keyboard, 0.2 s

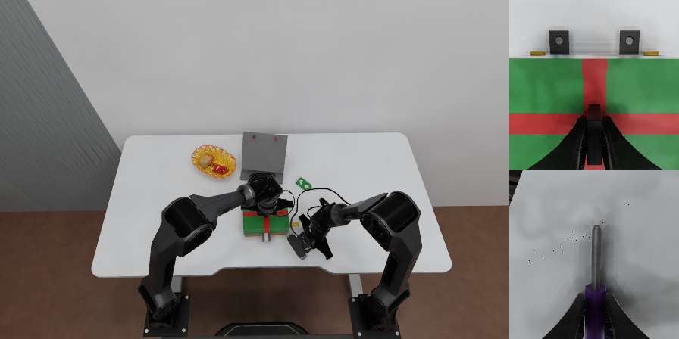R 191 1015 355, 0 100 -1, -49 1 87, 11. L 37 933 439, -1 98 18, 100 0 5, 10. Camera 1027, 0 84 54, 100 0 0

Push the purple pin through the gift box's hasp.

R> r1 s1 x11 L> x10
